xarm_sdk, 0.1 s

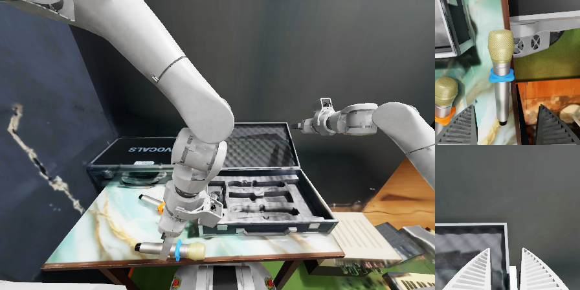R 577 -375 256, 86 1 -50, 1 -100 0, 42. L 108 169 126, 3 34 -94, -100 8 0, 89. Base. Camera -114 26 597, 84 0 -55, 0 -100 0
right.set_servo_cartesian([577.1, -375.1, 256.1, -179.8, -59.8, 0.4])
right.set_gripper_position(296)
left.set_servo_cartesian([108.4, 169.5, 126.3, 179.9, 20.0, -94.5])
left.set_gripper_position(630)
base.move(0.0, 0.0, 0.0)

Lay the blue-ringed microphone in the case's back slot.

right.set_servo_cartesian([577.2, -375.1, 256.2, -179.8, -59.7, 0.5])
right.set_gripper_position(293)
left.set_servo_cartesian([112.8, 172.6, 110.9, 180.0, 20.1, -94.5])
left.set_gripper_position(628)
base.move(-0.2, 0.0, 0.0)
